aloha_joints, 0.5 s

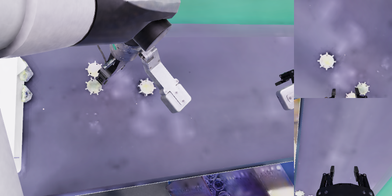R joints 120 89 -134 -118 -4 12 75, 286 -369 100, 0 0 -100, 95 30 0, 50. L joints -104 7 137 -86 -30 10 -47, 386 40 32, 0 -1 -100, -60 80 -1, 49. Camera 166 185 697, 21 -30 -93, -15 -95 28
[-1.819, 0.123, 2.390, -1.508, -0.518, 0.183, -0.818, 0.70, 2.089, 1.559, -2.345, -2.068, -0.066, 0.216, 1.314, 0.72]

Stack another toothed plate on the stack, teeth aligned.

[-1.788, 0.225, 2.380, -1.488, -0.150, -0.165, -0.833, 0.71, 2.089, 1.559, -2.345, -2.068, -0.066, 0.216, 1.314, 0.70]
